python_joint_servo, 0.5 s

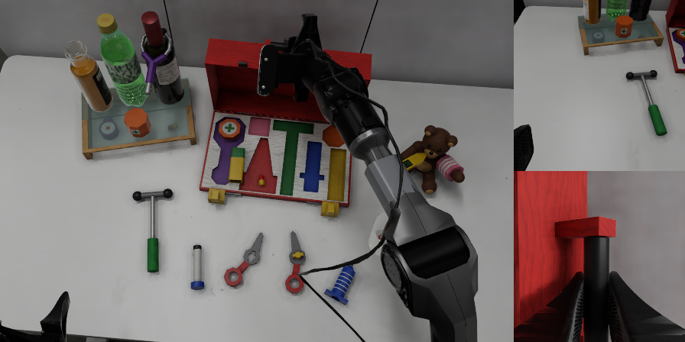R joints 26 132 -122 -5 27 -72, 591 -20 226, 75 37 -54, 59 -1 81, 15. L joints -3 0 -27 2 62 -4, 110 308 239, 83 1 -56, 3 -100 4, 100. Camera 4 -22 954, 42 4 -91, 10 -99 0
right.servo_j([0.447, 2.299, -2.124, -0.091, 0.474, -1.259])
right.gripper.move(0.015)
left.servo_j([-0.058, -0.001, -0.468, 0.042, 1.087, -0.077])
left.gripper.move(0.100)

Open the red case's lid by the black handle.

right.servo_j([0.429, 2.377, -2.237, -0.075, 0.470, -1.288])
right.gripper.move(0.009)
